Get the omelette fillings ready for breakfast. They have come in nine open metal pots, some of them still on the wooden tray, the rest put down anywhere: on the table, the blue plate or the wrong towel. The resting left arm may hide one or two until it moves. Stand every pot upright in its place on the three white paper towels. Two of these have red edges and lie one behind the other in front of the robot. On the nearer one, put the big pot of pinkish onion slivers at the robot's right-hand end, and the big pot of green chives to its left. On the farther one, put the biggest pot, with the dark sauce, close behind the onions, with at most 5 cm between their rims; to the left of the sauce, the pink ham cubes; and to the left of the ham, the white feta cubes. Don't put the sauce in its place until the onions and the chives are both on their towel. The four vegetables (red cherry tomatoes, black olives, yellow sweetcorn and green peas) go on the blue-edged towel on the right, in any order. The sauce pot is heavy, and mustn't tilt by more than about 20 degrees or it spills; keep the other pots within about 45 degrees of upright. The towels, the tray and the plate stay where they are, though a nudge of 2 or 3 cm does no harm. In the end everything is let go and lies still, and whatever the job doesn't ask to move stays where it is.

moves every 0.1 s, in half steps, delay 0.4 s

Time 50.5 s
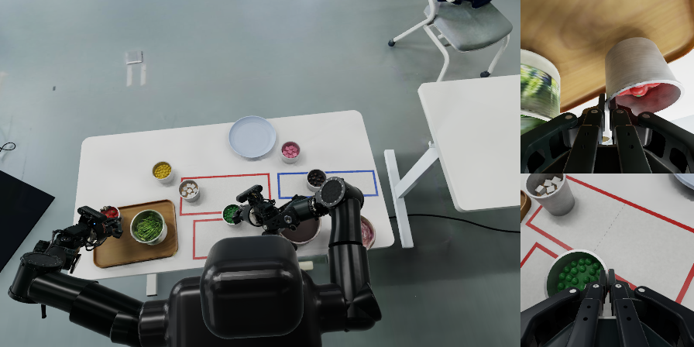C567 R476808351459581541419489442007e548715327 L366807339516582555590511458007e371704274

R496496500 L496496502
hold
hold
hold
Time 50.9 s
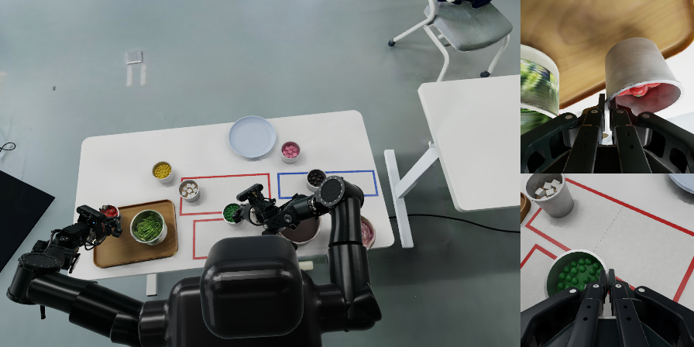C567 R476808351460581542419489443007e547713327 L366807339516582555590511458007e371704274

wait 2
R506484506 L511494515
R511466511 L524490528500502500493
R517450519500504500494 L543482545502506498493
R520442523 L551480553502506498493
R532450534502504500494 L552478556502506498493
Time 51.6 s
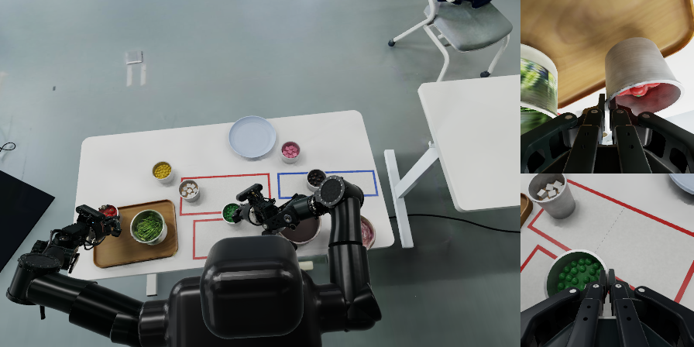C567 R476807351459581541419489442007e548712327 L366806340515582555590511458007e371703274

R539460543502506500494e524452494 L555478554502508500493
R549480545502506498494e522464493 L557476552502508500493
R553490552502506498494 L559476552500506498493
R557500550500506498494 L561476550500506498493
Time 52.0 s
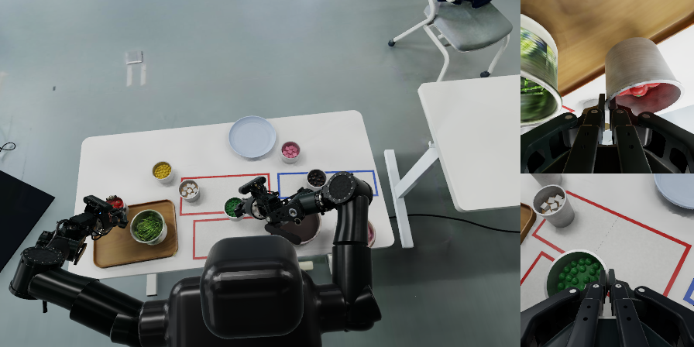C567 R479798354460582542418488444007e552705326 L373803348517582555589511456007e372702277

R559500548502508500494 L561476548502506500493
R561502542500508500494 L563476544502508500493
R561502540500508498494 L565478540500508500493
R563502540500508498494 L565484540500506498493
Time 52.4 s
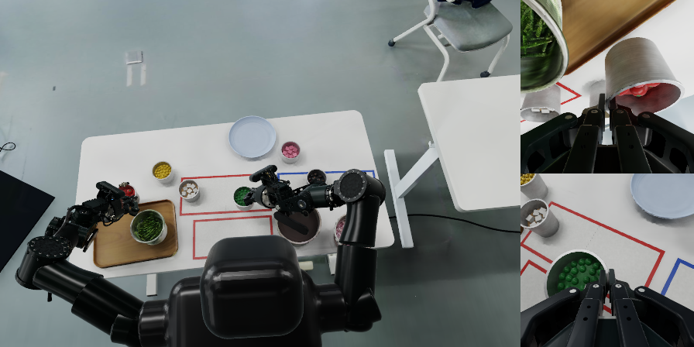C567 R489794364461581543416489447007e558699325 L384799358519582554588511453007e376700283

R564502536500506500494 L570490539502508498493
R566502536500508500494 L570496535502508500493
R568502535500508498494 L572496533500508500493
R568502531500508498494 L574498529500508500493
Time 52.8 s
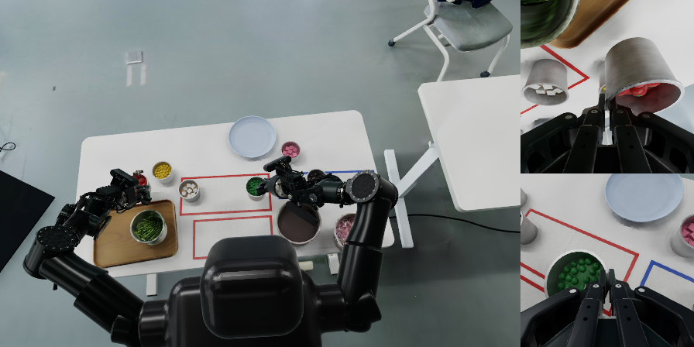C567 R500794372463581545414489451007e565699323 L396795366521582554586511450007e380699289

R568502529500508500494 L574498527500508500493
R571504525500506500494 L575500521500508500493
R573504523500508498494 L577498521502506498493e524512524
R573504521498508498494 L579500515500506498493e525512522
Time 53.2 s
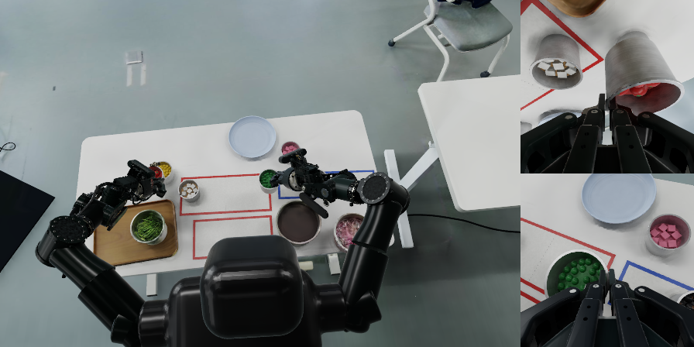C567 R511794378465581547412489454007e570699321 L407794372523582553584511447007e384700294

R571502519498508500494 L578504507498508500493
R575502517500508500494 L578504503498508500493
R573502515500508498494 L580500505500508498493
R575504511500508498494 L580500501500508498493
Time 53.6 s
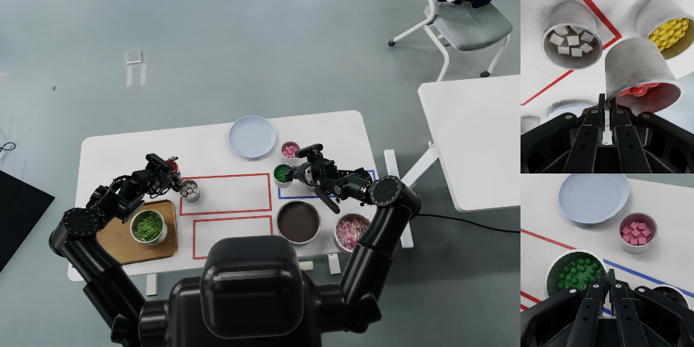C567 R524794383467581548410489458007e576698319 L421793377525581553582512444007e390701300

R574502509500506498494 L580500497500508500493
R576504507498508498494 L581500493500508500493
R574502507500508500494 L581500491500508500493
R576504503500508500494e532508478 L579504487500508500493
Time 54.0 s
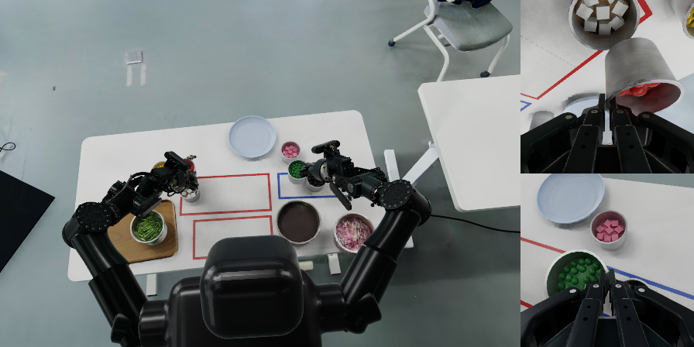C567 R538794386469581550408488462007e582698316 L435794378527582551579511440007e395702304

R578504499500508498494 L579508485500508498493
R574502497498508500494 L575518483500506498493
R575502495498506500494 L573526481500506498493
R577504493500508498494 L574530475498506500493
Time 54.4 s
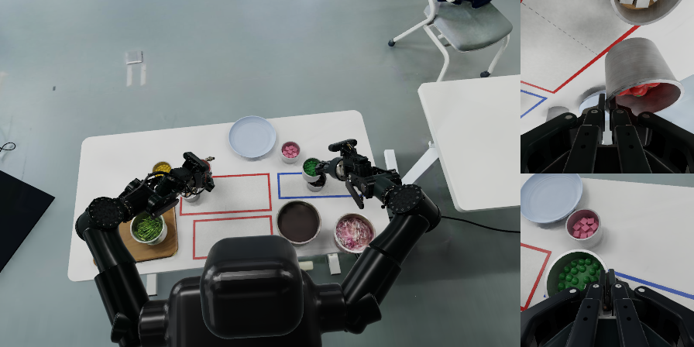C567 R553794388472581551407489466007e587699312 L451794377529582550576512437007e403704308

R577506491500508498494 L572530475498506500493
R565522492500506500494 L572530473498508498493
R559538492 L570530471498506498493
R539560489498504498494 L568528470500504498493
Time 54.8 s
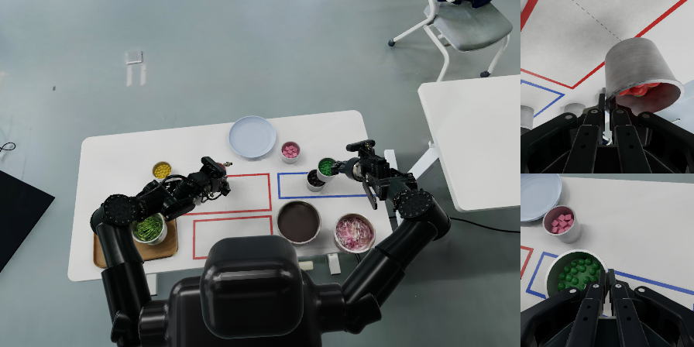C567 R565794387473581552405488470007e591700309 L463797374530581550575512435007e409706311

R525562492 L562526472500506498493
R507546492 L544520477
R504536496 L531522484e512532499
R504534500 L527526488e510538497
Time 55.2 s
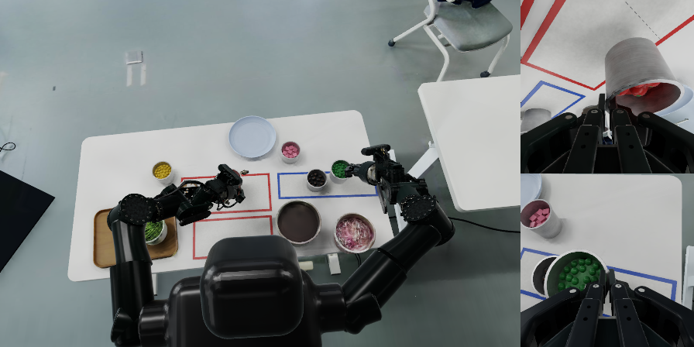C567 R578800386476581554404489473007e594704307 L478803369532581549572512432007e417712313

R504534496 L523530485
R502524496 L519522487498502500493
R500520498 L513516493
R500516500 L508516495
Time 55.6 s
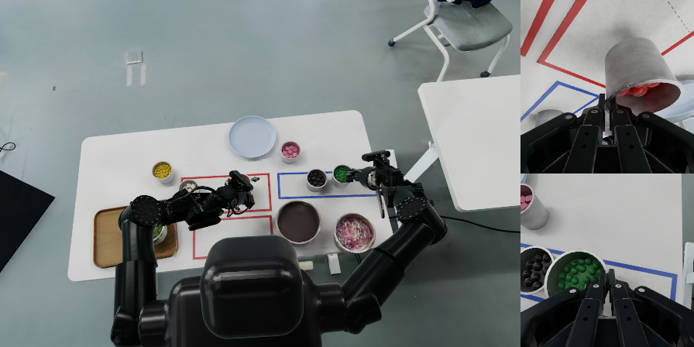C567 R579807386476581554404489474007e593709309 L484806367533581548571512431007e421716313

R500516498 L506518496
R500514500 L506518494e498526494
R500516500 L504518494e496528494
R500516498 L502518494
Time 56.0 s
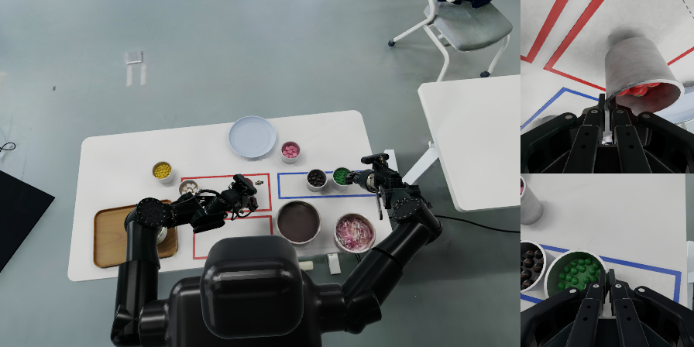C567 R580811385476581553404489474007e592713310 L486810365533581548571512430007e423720313

R500512498 L502512498
R502506500498500500530 L506506496498502500529
R502502500500500500530 L506502494498502500529
R502502498500502500523e506504494 L504502496500500500523
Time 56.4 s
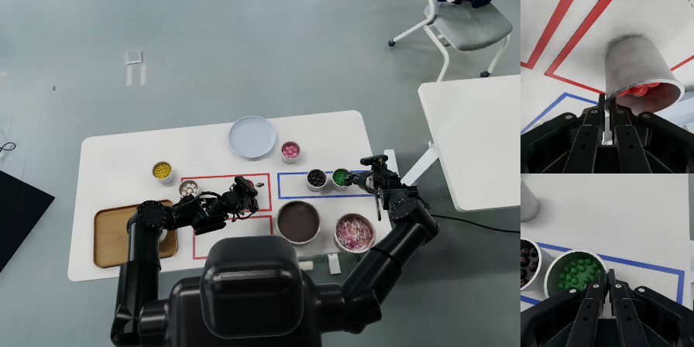C567 R579814385476581553404489474007e591715310 L486813365534581548570512430007e423724312

R502504496498502500506 L504502496500500500507
R504506494 L506502494
R502502498 L502502494
R500502498 L502502496
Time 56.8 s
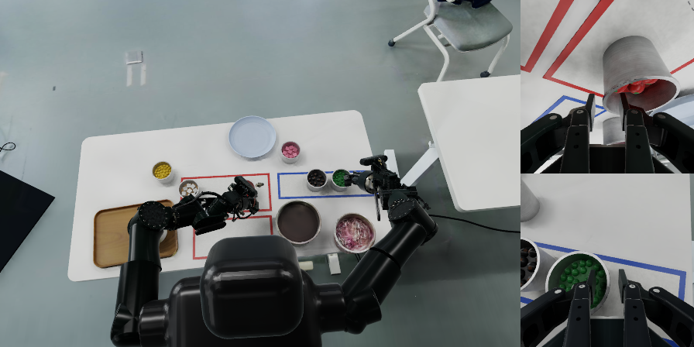C567 R579814386476581554404489473033e591716310 L486814365533581547570512430031e423724312

R500500500
hold
hold
hold
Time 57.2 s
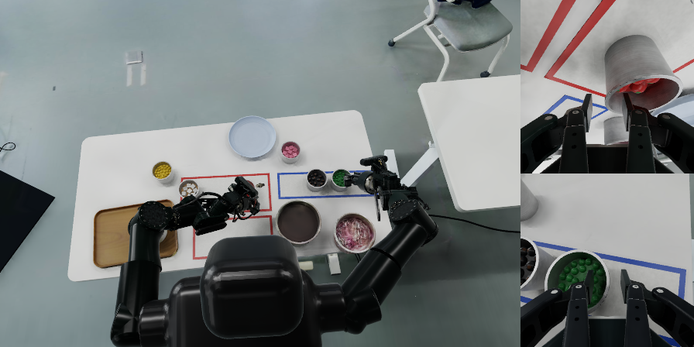C567 R580815386476581553404489474036e591716310 L487814365534581547570512430035e423724312

hold
R502482500 L500484500
R504464500 L500468498
R492448503 L492450503
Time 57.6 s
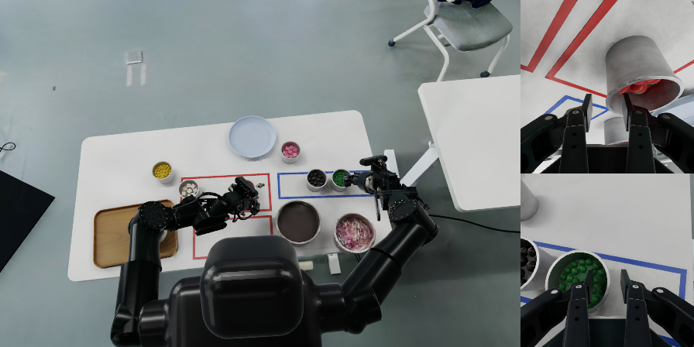C567 R579815386476581553404489474036e591715310 L487814365534581547570512430035e423724312

R478444503500498500500 L482444507
R454456499498496500500 L461456515502498500500
R440470500498496498500 L447468520502496500500e452482493
R428478495498494500500 L436478522e451486491
R426480497498494500500 L437484518500494498500
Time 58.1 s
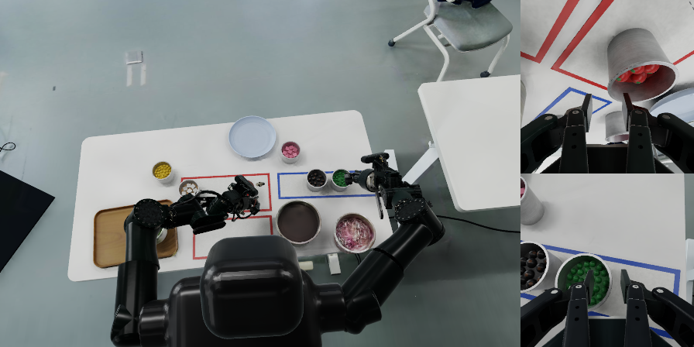C567 R577807385476582552404489474036e593710309 L486807364534582546570511430035e419720313

R428482497496494500500 L435486518500494500500
R426482495496494500500 L437484520
R426484495 L437484520502496500500
R424486495498494500500 L435486520500494500500
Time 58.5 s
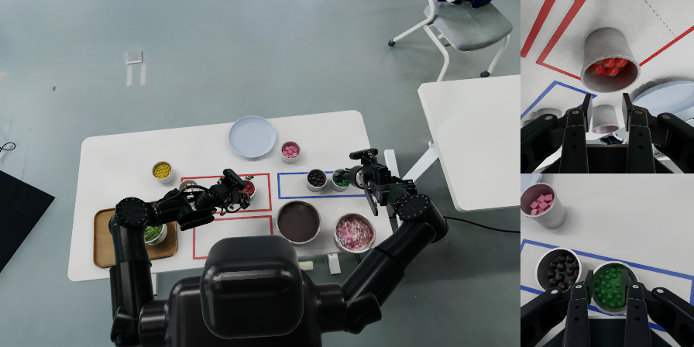C567 R566803384476583550405490472036e591704310 L475802367533582547572511431035e411716311

R426490495496494500500 L435488520
R426490495496494500500 L432488522502494502500
R424492495498494500500 L432492522502494502500
R424494495498494500500 L437494520
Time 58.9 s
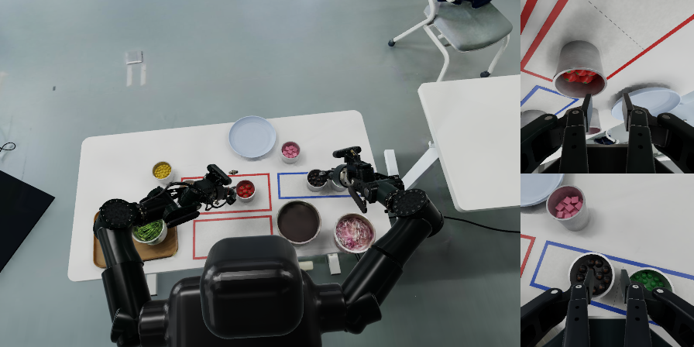C567 R554800382476585547405490470036e588702312 L465800370532582548573510433035e405713309

R424498493496494500500 L433496520502494500500
R424500493496494500500 L433498520502494500500
R424502493496494500500e465512520 L435502518500494500500
R426502493496494500500 L435504518
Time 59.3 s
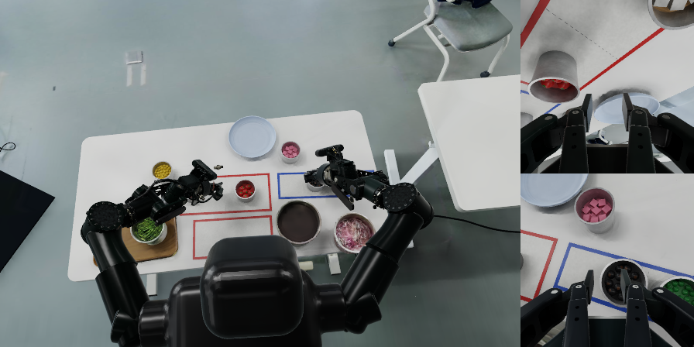C567 R540799381475586544406490467036e582701316 L453799373531582549575511435035e399711307

R428508491496494500500 L435506518500496500500
R428510491496494500500 L433508518500494502500
R426512491496496500500 L435510516
R426512491496496498500 L437512516500496500500
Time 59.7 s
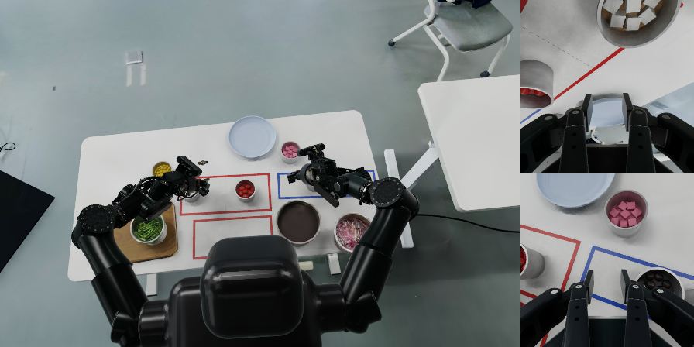C567 R524799380474588541407489464036e574703320 L440799377530581550577511437035e394710304

R427514489496494498500 L435514516
R426516491496494500500 L435516516502494500500
R434516492496494500500 L441516512
R444514492 L449514509
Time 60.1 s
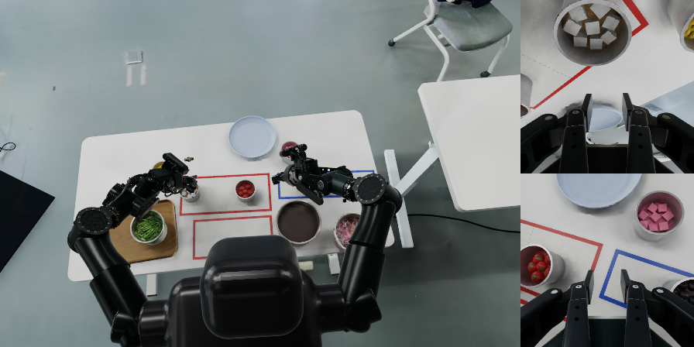C567 R512801379474589538408489463036e566705324 L429800380528582550578511439035e393711303

R454512493498498500500 L459512509500498502500
R472508494 L480508505
R476506494498498500500 L486506503
R478506497 L484506503500498500500
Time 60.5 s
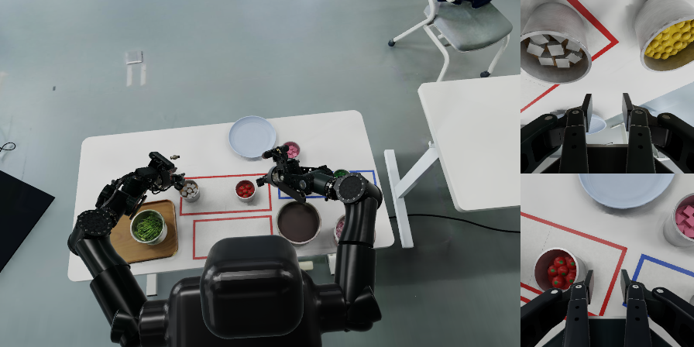C567 R498804378474590535409489459036e556708326 L416803383527581552580511441035e392714302

R476504496 L482508503
R480504497498498500500 L488506503
R482504497 L488504503
R480504497 L488504503
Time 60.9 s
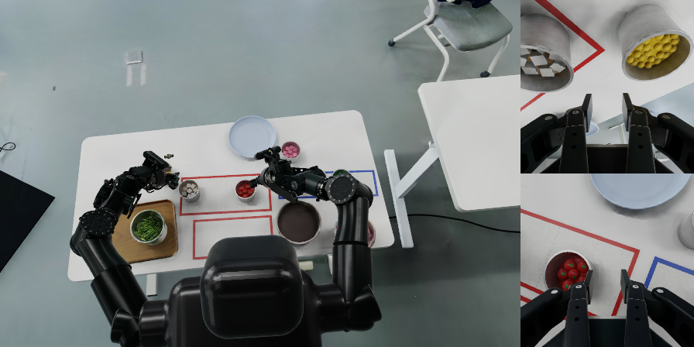C567 R493805377473590534410489459036e551710327 L411804384526581552581512442035e392716302

R480506497e492518499 L486506501
R484504497e494518500 L488506501
R492504495 L494504500
R496502498
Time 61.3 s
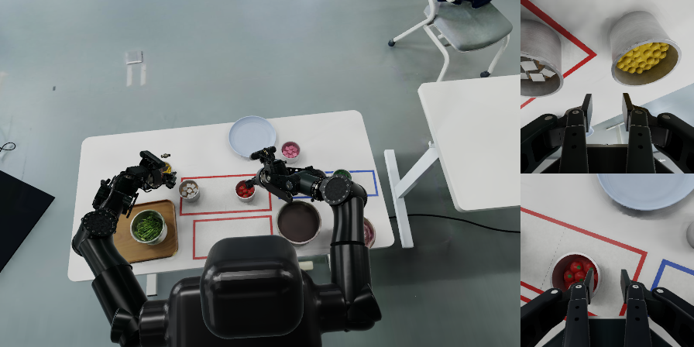C567 R490806377473590533410489458036e549712327 L409805385525581552581511443035e393718302

hold
hold
R496518498 L500518500
R494538494500498500500 L498538502
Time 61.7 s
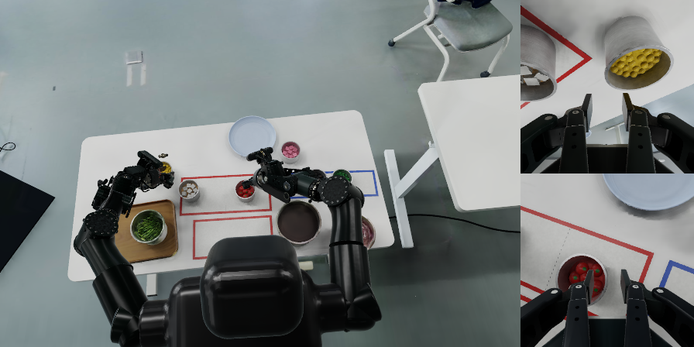C567 R488806376473591533410489458036e548714327 L407806385525581552581511443035e393719302

R495542492 L496544500
R494536494 L498538500
R496524498 L500528500
R496520498 L500520498
R496510500500500500464 L500510500498500500464
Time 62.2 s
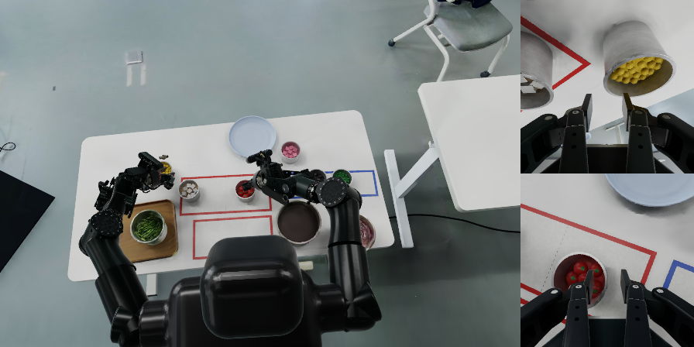C567 R488812376473591533410489457036e547717326 L407811386525581553581512443035e396723303

R496504498500500500464 L500504500498500500464
R498500500500500500478 L502502500500500500477
R500500500500500500495 L500502498500500500494
R500500500500500500495 L498500498500500500494
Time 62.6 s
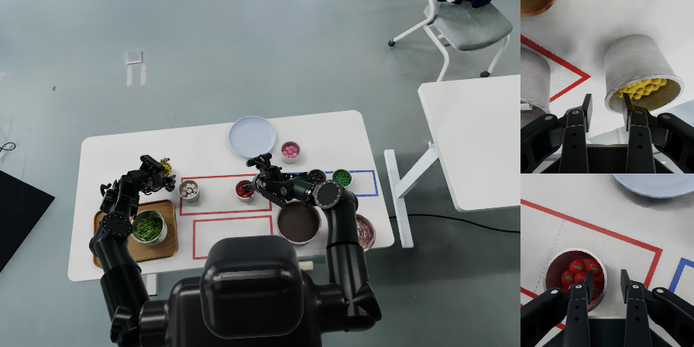C567 R488815376473591533410489458029e545720326 L406815386525581552581511443029e399728303

R500500500500500500495 L498500498500500500494
R500482500 L498494498
R500464500 L500486500
R498448504e520476503 L498478502
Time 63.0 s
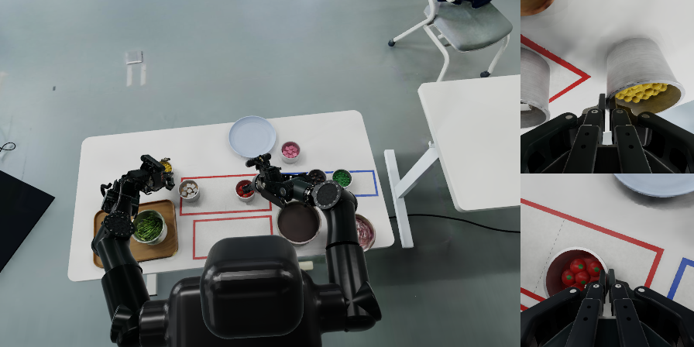C567 R487816375473591533410489457006e545720326 L407815386526581552581511443006e399729304

R500446506e520476503 L495472508
R500454504 L493474508
R500474506 L495482508
R500478504 L496484506
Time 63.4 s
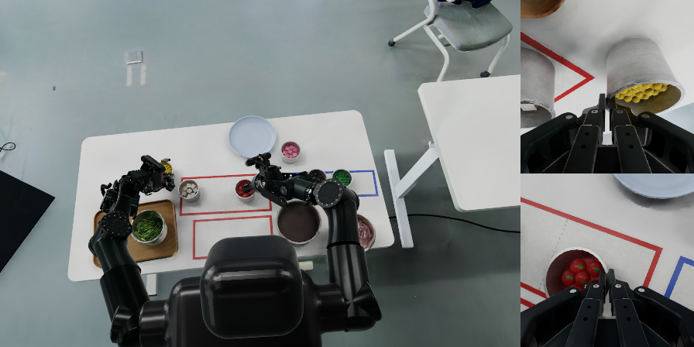C567 R487810375474591532410489457006e546717326 L407814385526582551581510442006e398727303

R502476502 L496484506
R500474504 L496482506
R500478504 L495484508
R500480502 L495486508
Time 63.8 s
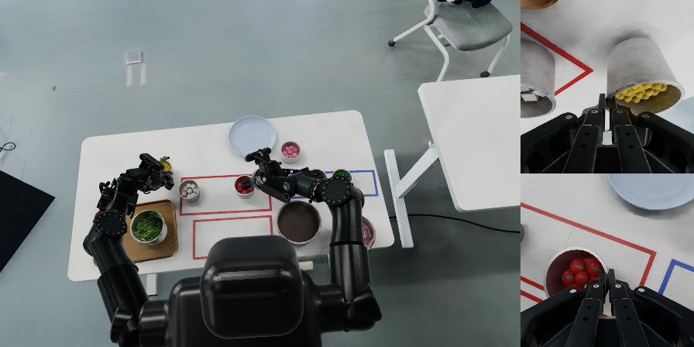C567 R487805375474591532410489457006e549714327 L407812385526582551581510442007e396724303

R500480504 L496486506
R500480504 L496486506
R498482502 L496486506
R498490502e496484500 L496488506
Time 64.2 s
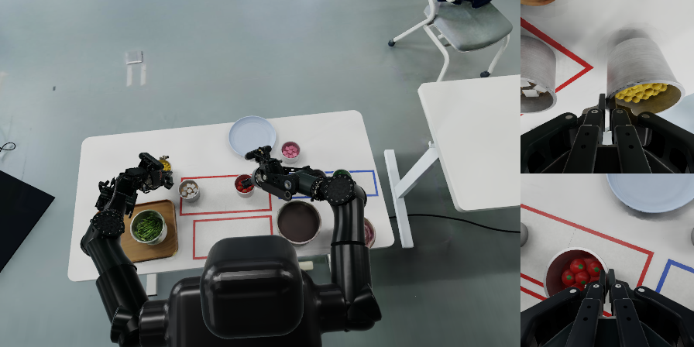C567 R488801375474591532410489457006e550711327 L407810385526582551581511442007e395723303

R498494502e494488500 L498490506
R498494504 L498492506
R496494504 L498492506
R496496502 L496494506
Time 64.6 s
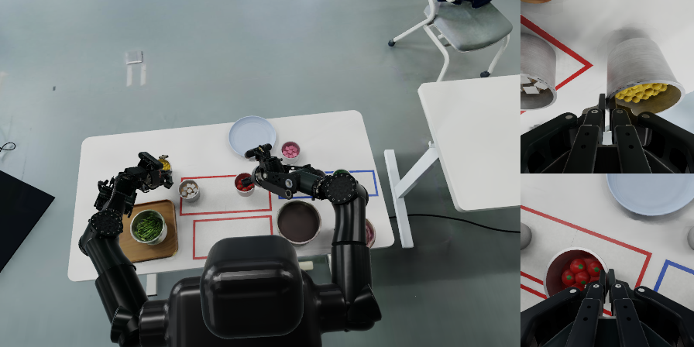C567 R488799375474591532410489458006e550709327 L407809385526582551581510442007e395722303

R496496502 L496494506
L498494506
L498496504
L500498502
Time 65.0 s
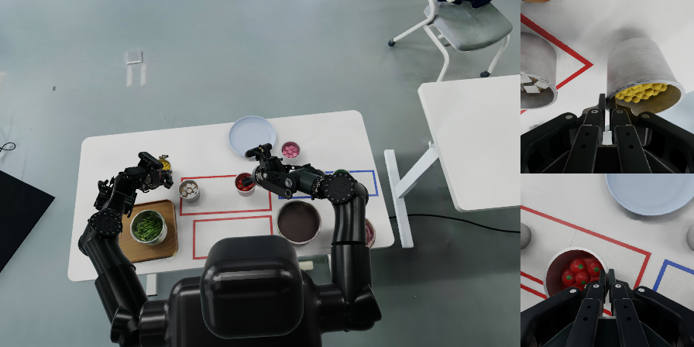C567 R488798375474591533410489458006e550708327 L407809385526582551581511442007e395721303

hold
hold
hold
R514488501500502500495 L510486499
